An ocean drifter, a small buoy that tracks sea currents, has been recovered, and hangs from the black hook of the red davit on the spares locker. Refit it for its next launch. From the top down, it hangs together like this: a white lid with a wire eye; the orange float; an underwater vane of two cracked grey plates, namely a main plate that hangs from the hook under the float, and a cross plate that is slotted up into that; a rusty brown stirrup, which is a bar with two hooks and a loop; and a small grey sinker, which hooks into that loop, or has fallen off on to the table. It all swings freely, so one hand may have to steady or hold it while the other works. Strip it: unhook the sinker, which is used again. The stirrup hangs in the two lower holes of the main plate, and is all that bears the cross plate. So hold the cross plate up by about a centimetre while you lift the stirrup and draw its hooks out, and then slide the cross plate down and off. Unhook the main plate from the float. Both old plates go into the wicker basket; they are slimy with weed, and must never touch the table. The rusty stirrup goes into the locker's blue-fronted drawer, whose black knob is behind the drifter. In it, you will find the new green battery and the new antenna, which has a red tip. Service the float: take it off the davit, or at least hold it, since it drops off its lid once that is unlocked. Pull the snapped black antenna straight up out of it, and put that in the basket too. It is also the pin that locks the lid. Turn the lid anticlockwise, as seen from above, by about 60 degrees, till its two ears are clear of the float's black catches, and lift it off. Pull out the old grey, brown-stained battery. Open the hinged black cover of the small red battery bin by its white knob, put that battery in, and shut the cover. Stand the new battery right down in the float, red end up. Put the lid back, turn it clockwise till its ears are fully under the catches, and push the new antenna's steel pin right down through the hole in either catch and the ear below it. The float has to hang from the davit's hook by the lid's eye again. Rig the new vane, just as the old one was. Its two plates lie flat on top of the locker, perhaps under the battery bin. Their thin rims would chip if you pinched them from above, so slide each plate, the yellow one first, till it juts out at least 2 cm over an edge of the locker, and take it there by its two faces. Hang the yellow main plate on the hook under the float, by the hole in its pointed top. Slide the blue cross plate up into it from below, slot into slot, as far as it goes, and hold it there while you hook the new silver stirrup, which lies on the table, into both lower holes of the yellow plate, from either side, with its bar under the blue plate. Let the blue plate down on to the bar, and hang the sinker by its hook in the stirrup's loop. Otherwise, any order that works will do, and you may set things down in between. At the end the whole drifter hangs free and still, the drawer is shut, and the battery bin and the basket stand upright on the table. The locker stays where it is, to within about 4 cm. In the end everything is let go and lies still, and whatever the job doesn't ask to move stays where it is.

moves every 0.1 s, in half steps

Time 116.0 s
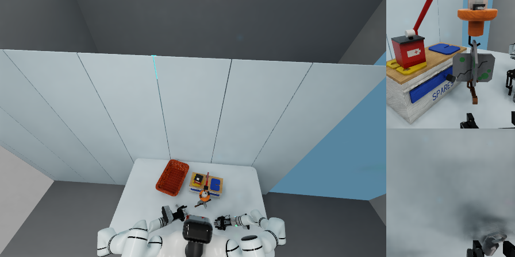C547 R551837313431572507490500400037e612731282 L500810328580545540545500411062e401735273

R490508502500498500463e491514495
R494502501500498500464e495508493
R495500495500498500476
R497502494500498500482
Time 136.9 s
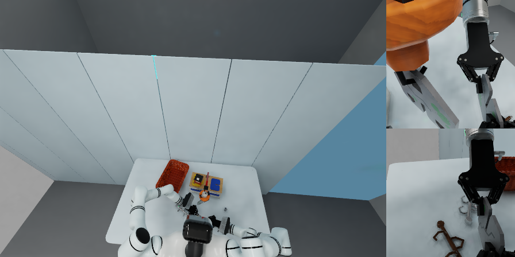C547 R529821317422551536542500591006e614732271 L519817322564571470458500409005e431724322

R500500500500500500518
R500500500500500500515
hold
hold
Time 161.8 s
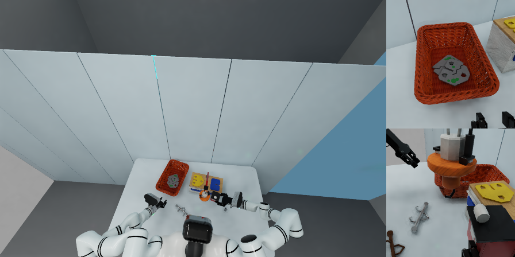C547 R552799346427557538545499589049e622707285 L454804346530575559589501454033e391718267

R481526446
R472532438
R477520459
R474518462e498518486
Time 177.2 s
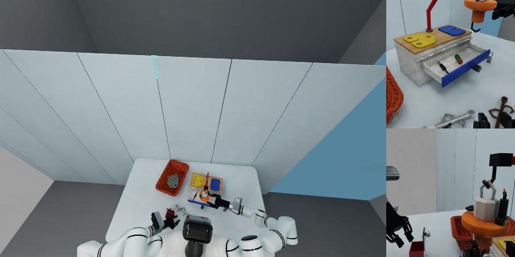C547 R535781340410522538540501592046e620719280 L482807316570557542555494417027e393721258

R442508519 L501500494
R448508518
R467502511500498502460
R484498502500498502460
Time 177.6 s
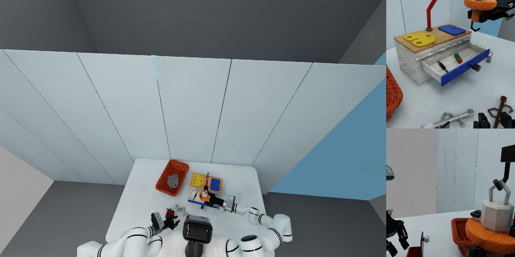C547 R525783344410522538539501592032e617722284 L482807315570557542555493417027e393721257

R498500498500500500467
R498500498500500500471
R498500498500500500471
R500500498500500500471
R500490500
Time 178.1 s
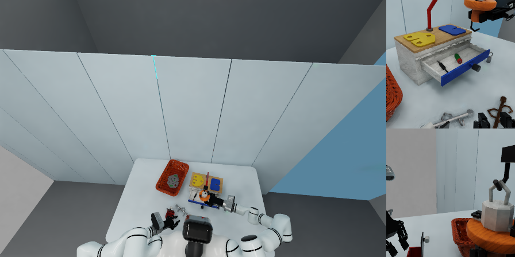C547 R525783344410522538539501592030e617722284 L482807315570557542556493417027e393721257

R500478500
R506480485
R513488470
R517506453
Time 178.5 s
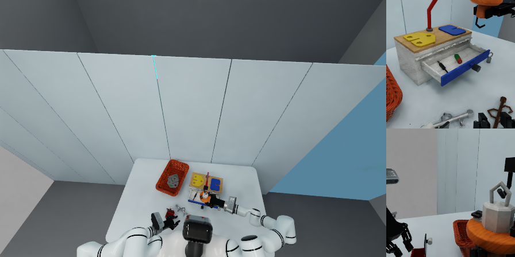C547 R526780340410522538539500592030e619720281 L483807315570557542556493417027e393721257

R516514445
R505532443499498496490
R498546448501498494490e497514480
R492536463501498496490
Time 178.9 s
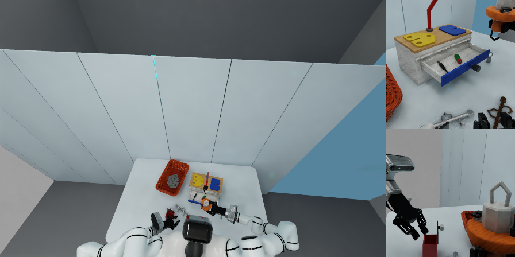C547 R528787330411525537538498593030e620721276 L483807315570557542556493417027e393721257

R482536487506496485490
R470544501514494473490
R462550500515490469490
R457548499513490470490
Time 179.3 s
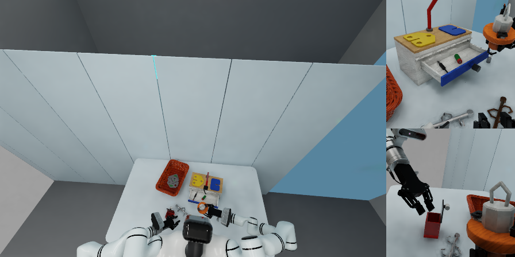C547 R523798329415539536532483593030e618724276 L483807315570557542556493417027e393721257

R458548501515490469490
R458548501516490471490
R460548500513490470490e476530516
R458548501513490470490e472536513
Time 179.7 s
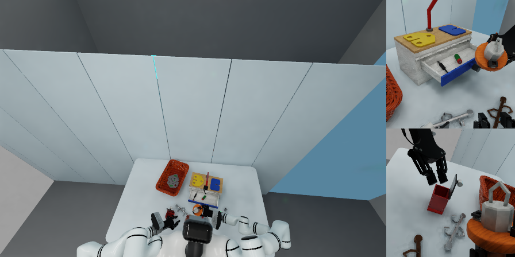C547 R517809329424555535519467592030e614729278 L483807315570557542556493417027e393721257

R455546499514490472490
R456546501516490471490
R455542499514492473490
R461534498511492478490e449556472
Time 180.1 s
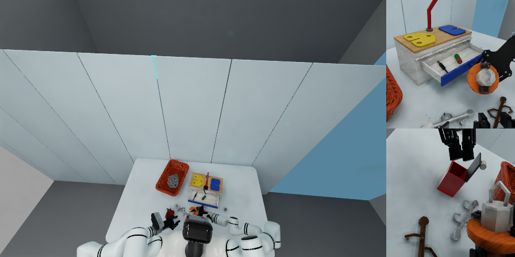C547 R510819330435566537503453588030e607738278 L483807315570557542556493417027e393721257

R467526497507494483490e452552465
R476518492497502494490
R479514493501500494490
R484514501505498491490
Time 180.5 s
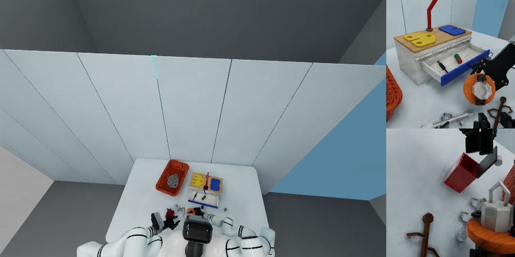C547 R507823329440571538498451587030e600744274 L483807315570557542556493417027e393721257

R484514499505498491490
R486510500505498493490e472522474
R488508500503498495490e471522470
R487510496500500498490
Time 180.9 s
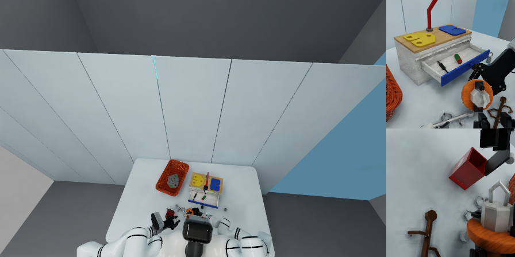C547 R505826330444573539493449586030e595748270 L483807315570557542556493417027e393721257

R488510498501500496490
R488508502503498493490
R490504500
R494500501e485510480
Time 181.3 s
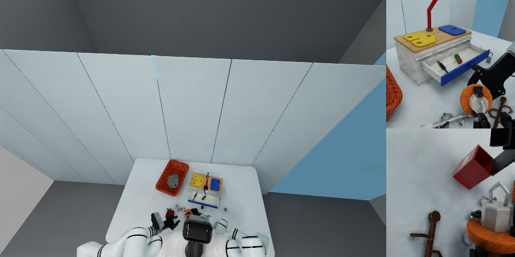C547 R504828330446574540490448585030e592750269 L483807315570557542556493417027e393721257

R496498501e489508480
R495498497
R496498499
R496498499
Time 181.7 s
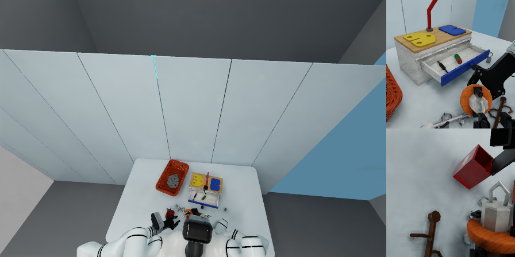C547 R504828329446574539491448585030e591751267 L483807315570557542556493417027e393721257

R496496501
hold
hold
hold
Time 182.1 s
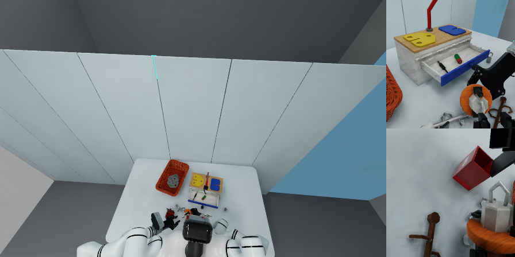C547 R503827329445574540491448585030e591751266 L483807315570557542556493417027e393721257

hold
L525502518
L546504533502500498500
L555500538
L532504523
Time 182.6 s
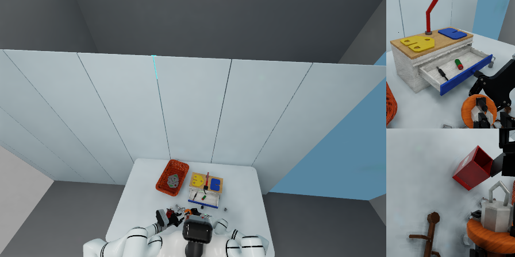C547 R503827329446574540491448585030e591751266 L490807320571556543556492417027e396727261

L525506518502500500500
L523512519
L525510518
L521508517
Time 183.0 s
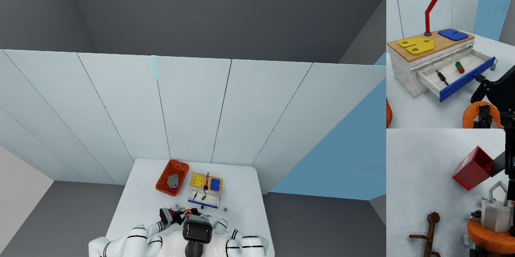C547 R503827329446574540491448585030e591751266 L495809323571556543556492417027e399731263

L514508514
L510508511
L509508509
L509508509
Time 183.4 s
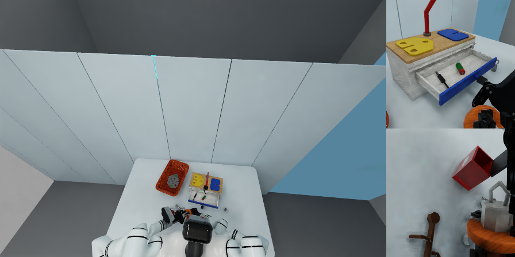C547 R503827329446574540491448585030e591751266 L497810324571556543556492417027e400734264

L507508509
L507510507
L505508505
L503504504502500500473
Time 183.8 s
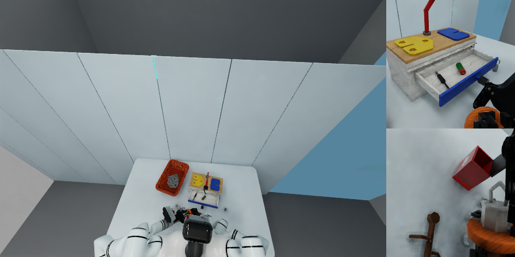C547 R503827329446574540491448585030e591751266 L499811325571555543556492417021e402735265

L500502502502500500473
L498500502502500500485
L498500500500500500491
L500500500500500502490
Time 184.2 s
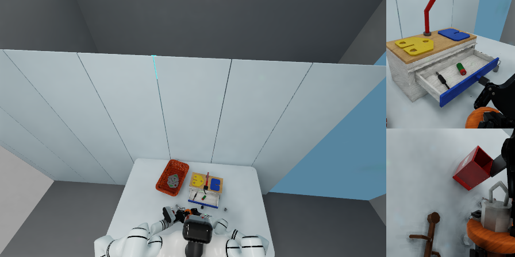C547 R503827329446574540491448585030e591751266 L499812325571555543556493418010e402735265

L500500500500500502491
hold
hold
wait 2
L485490492
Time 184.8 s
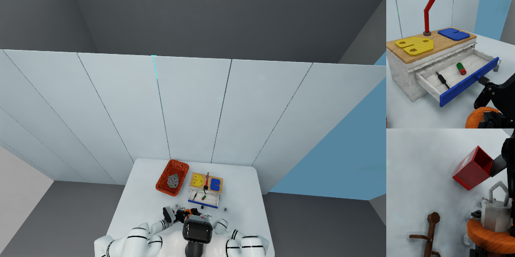C547 R503827329446574540491448585030e591751266 L498811325571556544556493418010e401734264

L471478484
L454466475
L443460471
L447478510500500514491
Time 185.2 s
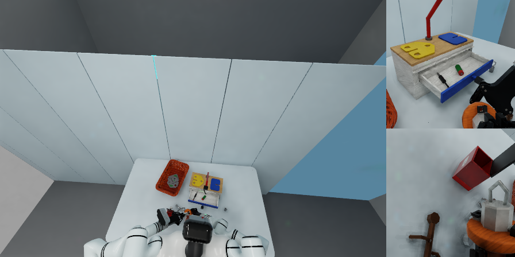C547 R503827329445574540491448585030e591751266 L490805321570556543556494417010e396726262

L461494551500502526490
L480494556501504522491
L485498557501504522491
L482504566500502526491
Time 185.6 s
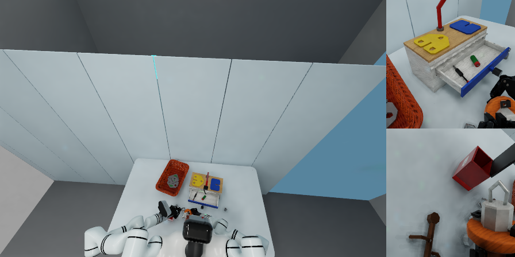C547 R503827329445574540491448585030e591751266 L485805332560568542556502417010e393722274

L487498571502504526491
L487498571502504526491
L486500575502504528491
L487500571502504528491
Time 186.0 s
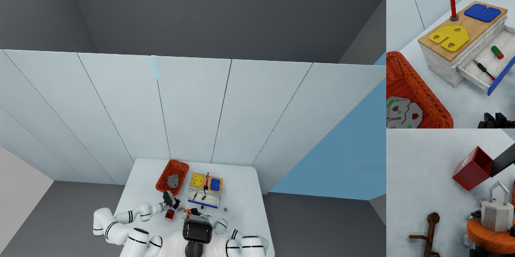C547 R503827329445574540491448585030e591751266 L482805346547578542553513416010e397719293

L487500571502504526491
L487500573500504526491
L486498575502504528491
L490496575503504520491
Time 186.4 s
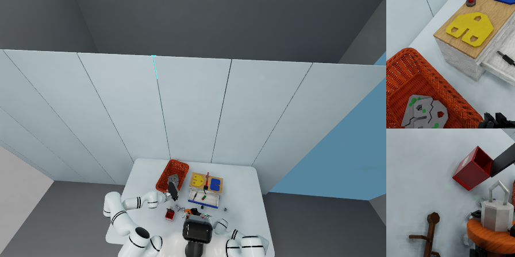C547 R503827329445574540491448585030e591751266 L478806360533585541548522415010e404713310

L493500574502502512491
L492502576501500508491
L497498547
L501502544
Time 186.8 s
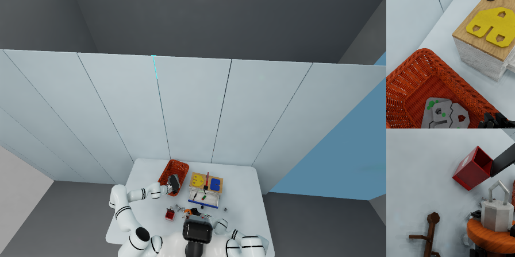C547 R503827329445574540491448585030e591751266 L476807372529586541546525415010e410708318

L495508557
L492506576
L503500546
L506516538
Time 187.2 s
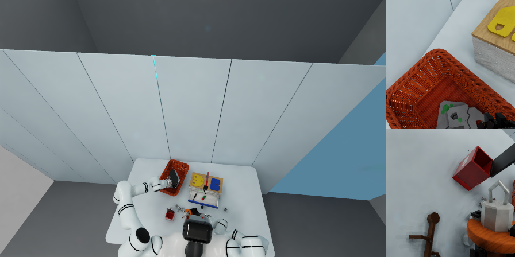C547 R503827329445574540491448585030e591751266 L475809383529586542546526415010e416707322

L503540542
L502554538
L514556524e534560499
L512564514e533568491
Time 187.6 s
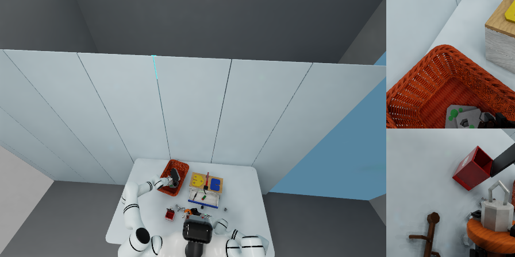C547 R503827329445574540491448585030e591751266 L475818390529586542544527415010e422713323

L506570509
L506542501496498499517
L512512496497498496517
L504500501500500500514
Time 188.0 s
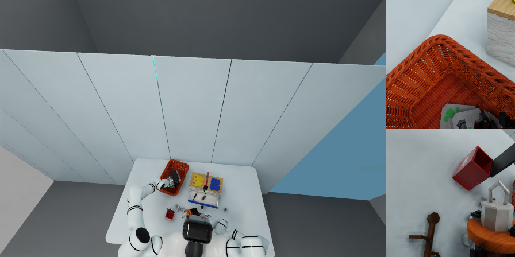C547 R503827329445574540491448585030e591751266 L475827391529587541545525414024e426721322

hold
hold
hold
hold
L490456485
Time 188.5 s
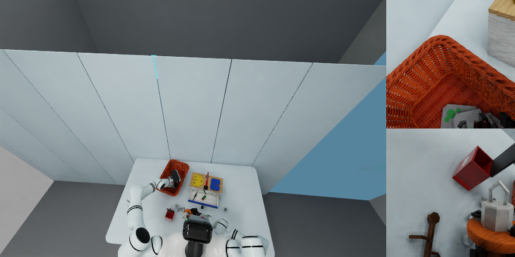C547 R503827329445574540491448585030e591751266 L476825390529587540546524415025e425719322

L479414471
L465396473505504503500
L462402467e429432475
L474434451e440462467
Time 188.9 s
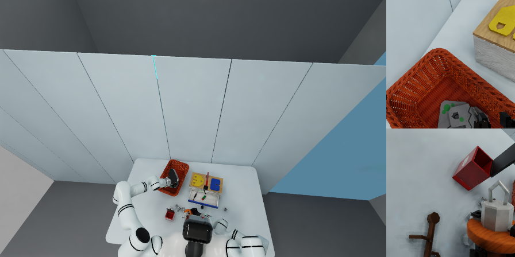C547 R503827329445574540491448585030e591751266 L473807382530586541545525414025e413706320

L478464441
L486484439
L493488442
L496496434
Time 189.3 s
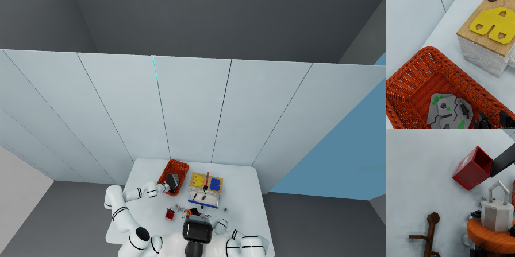C547 R503827329445574540491448585030e591751266 L472803370529586541545525414025e406705314

L499498427
L497500454
L499500456
L501498441
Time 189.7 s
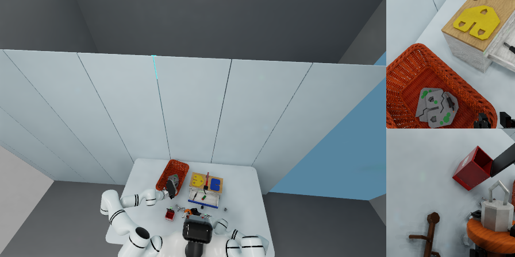C547 R503827329445574540491448585030e591751266 L472802358529586541545526415025e402708309

L506498422
L501498453
L503498453498500498500
L503498441497500496500
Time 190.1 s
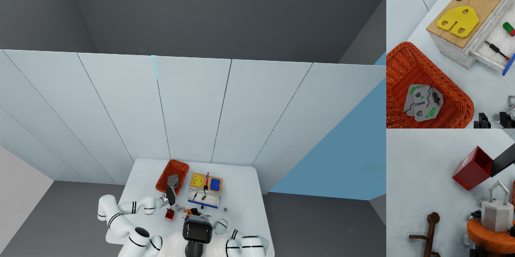C547 R503827329445574540491448585030e591751266 L473802347530586541545525414025e399711303

L506498424495502497500
L504500424490508489500
L508500424485514480500
L496500446488508486500
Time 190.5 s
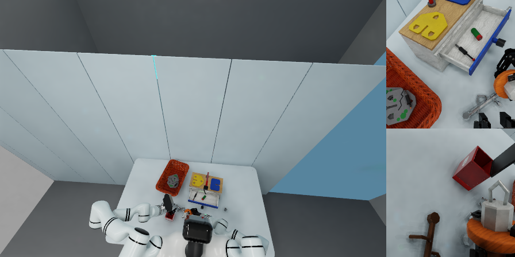C547 R503827329445574540491448585030e591751266 L475801332540586532541515410025e393710294

L496502462504506487522
L504502461518508483522
L505508457524506488514
L507510465530506495500
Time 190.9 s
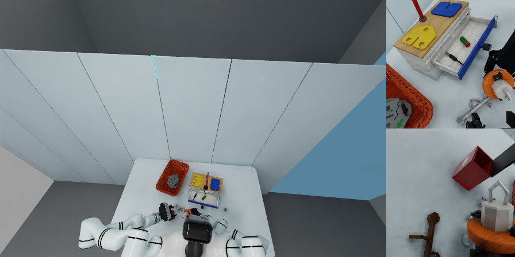C547 R503827329445574540491448585030e591751266 L476802326549577541535525410047e390713277

L513512470525508502500
L514516473518510509500
L517514477519518503500
L517512479519524493500
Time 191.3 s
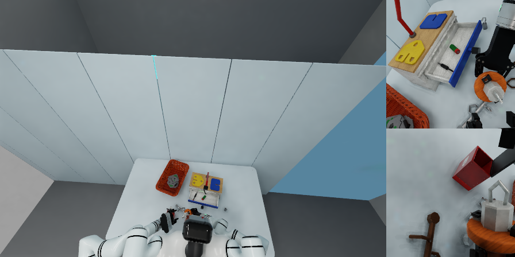C547 R503827329445574540491448585030e591751266 L479804321553571547525540412047e392720262

L511514478519524489500
L509510482517520489500
L509510482511516490500
L507504491505508493500
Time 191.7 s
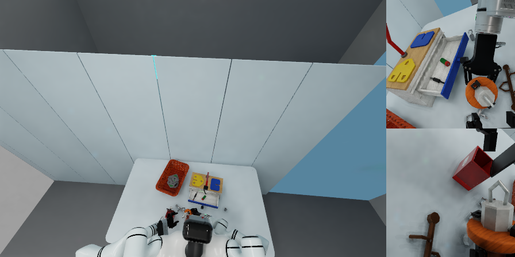C547 R503827329445574540491448585030e591751266 L481807318563563546516547413047e394721254

L507502493505508495500
L509504491509510494500
L507506491509512494500
L508504489509512493500
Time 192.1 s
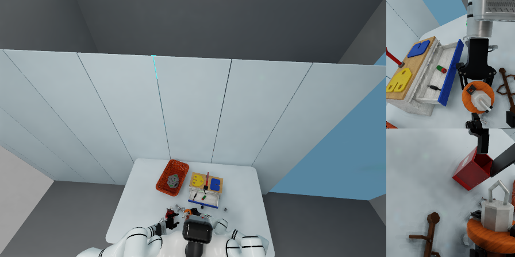C547 R503827329445574540491448585030e591751266 L482808316569558544511552415047e396723252

L507502493509510494500
L503502495504504497500
hold
hold
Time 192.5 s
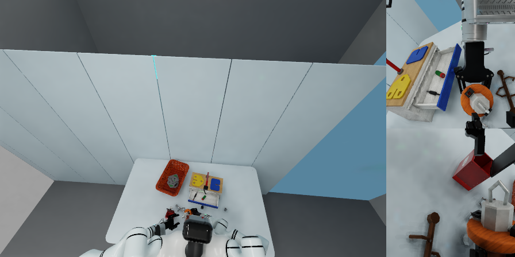C547 R503827329445574540491448585030e591751266 L483808315571555543509554416047e397725251

hold
L522516513
L543534526
L545528525502502502500
L540524524
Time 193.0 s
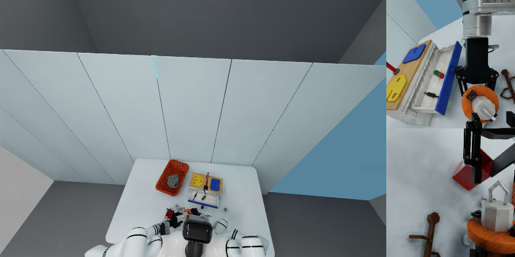C547 R503827329445574540491448585030e591751266 L489813319571556543508554416047e400731255

L541528526
L540526524
L535518519
L520510509500500500460
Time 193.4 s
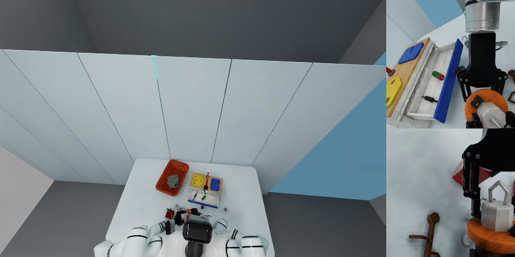C547 R503827329445574540491448585030e591751266 L495818323570556543508554417041e404737260

L509502505500500500460
L502500502500500500466
L502500500500500500466
L502500500500500500466
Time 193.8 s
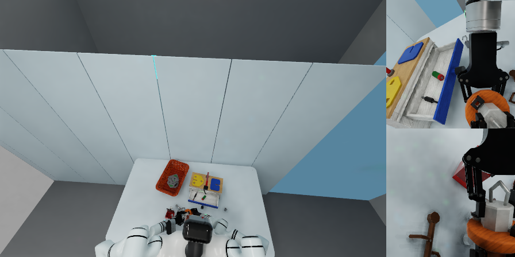C547 R503827329446574540491448585030e591751266 L496818323570556543508554416035e405738261

L502500500473478482490
L500500500444456464490
L500500500435448458490
L500500500435448460490
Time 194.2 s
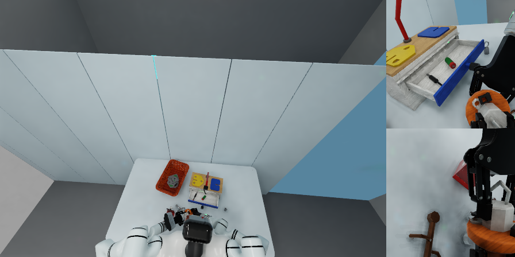C547 R504827329446574540491448585030e591751266 L496819323571556544544514411035e404738262

L500498500435448460490
L500498500435448460490
L487488492462470478490
L473478484491494495490
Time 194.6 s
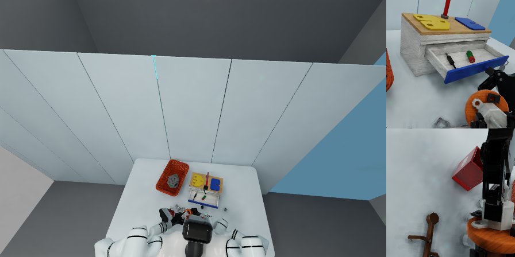C547 R503827330445574540491448585030e591751266 L495817323570556544565474429035e402735262

L455468473
R502504500 L446462466
L461486474490500514490
L481510483482500527490
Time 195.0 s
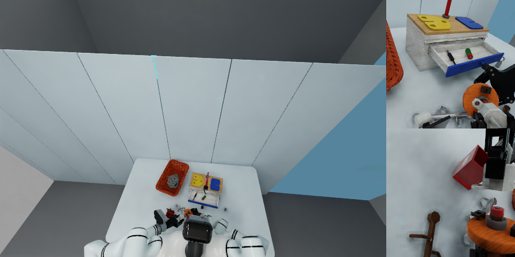C547 R504828329446574540491448585030e591751266 L487812318568559542566474430035e397727259

L496514488481500531490
L494516489481500533490
L496516488481502533490
L500514490483502531490
